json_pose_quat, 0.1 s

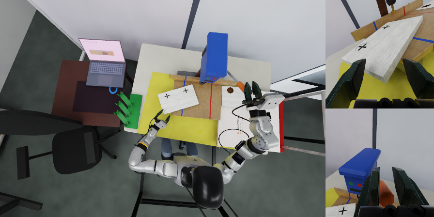R 430 -133 455, 98 20 -5, 21 -97 9, 20. L 305 184 121, 88 -45 -14, -47 -81 -34, 59. Camera 234 196 884, 13 2 -99, 12 -99 0
{"right": {"position": [0.430, -0.133, 0.455], "rotation": [0.040, -0.717, -0.104, -0.688], "gripper": 0.020}, "left": {"position": [0.305, 0.184, 0.121], "rotation": [0.042, 0.691, -0.301, 0.656], "gripper": 0.059}}

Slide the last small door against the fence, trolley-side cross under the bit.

{"right": {"position": [0.430, -0.133, 0.454], "gripper": 0.019}, "left": {"position": [0.323, 0.170, 0.115], "rotation": [0.034, 0.731, -0.303, 0.610], "gripper": 0.060}}
